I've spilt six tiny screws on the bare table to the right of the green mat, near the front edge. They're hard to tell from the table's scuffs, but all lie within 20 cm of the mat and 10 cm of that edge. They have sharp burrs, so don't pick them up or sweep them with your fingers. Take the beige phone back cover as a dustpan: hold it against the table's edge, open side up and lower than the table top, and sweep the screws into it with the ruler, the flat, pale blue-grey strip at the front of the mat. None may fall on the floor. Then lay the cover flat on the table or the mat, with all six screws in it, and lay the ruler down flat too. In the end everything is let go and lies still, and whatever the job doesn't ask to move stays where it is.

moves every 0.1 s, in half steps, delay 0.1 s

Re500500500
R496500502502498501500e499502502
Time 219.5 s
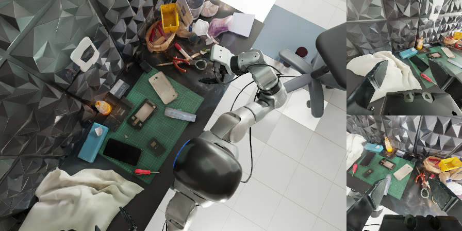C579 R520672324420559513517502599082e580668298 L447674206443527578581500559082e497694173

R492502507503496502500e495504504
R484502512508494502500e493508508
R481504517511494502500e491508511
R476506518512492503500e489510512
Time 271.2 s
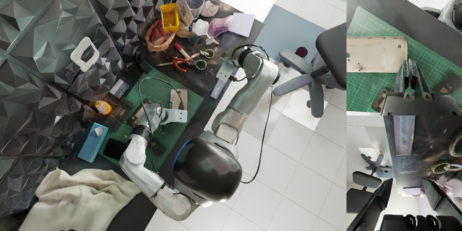C579 R560715349519594528415501552059e557636306 L500727287541591496494499400001e468661249

L502514497
L501516498
L501512498
L501512498
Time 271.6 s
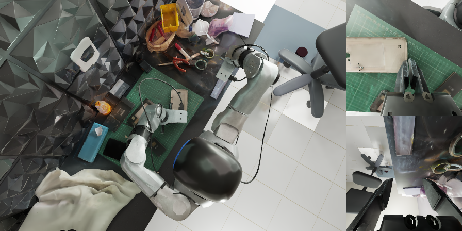C579 R560715349519594528415501552059e557636306 L500729286542591496493498400001e468662249

L501512498
L501514498
L501512498
L501512498
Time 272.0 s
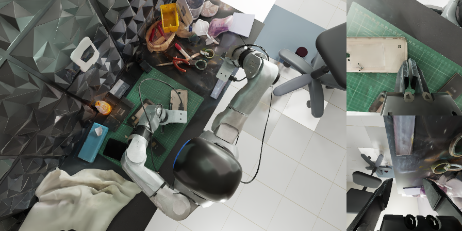C579 R560715349519594528415501552059e557636306 L500730286542591496494498400001e468663249

L501508498
L501506498
L501506498
L501506498
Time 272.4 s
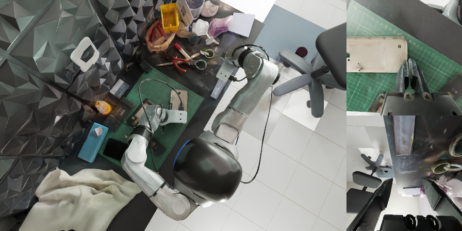C579 R560715349519594528415501552059e557636306 L500731287542591496494499400001e468664249

L502506497
L502504497
L502502497
hold
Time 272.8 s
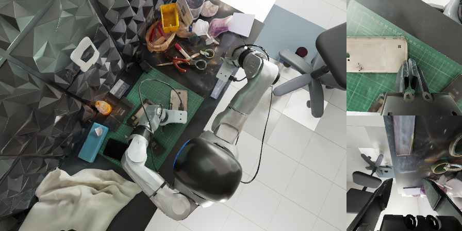C579 R560715349519594528415501552059e557636306 L500731287542591496494499400001e468664250

hold
L501502498500500500519
L500500500500500500519
L500500500500500500513
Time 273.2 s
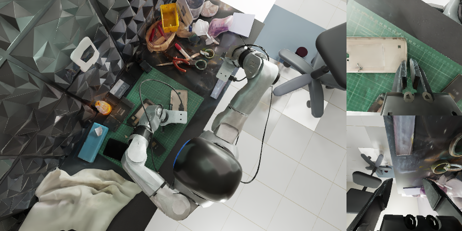C579 R560715349519594528415501552059e557636306 L501731286542591495493498400017e468664250

hold
hold
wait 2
L499486502
L499474502
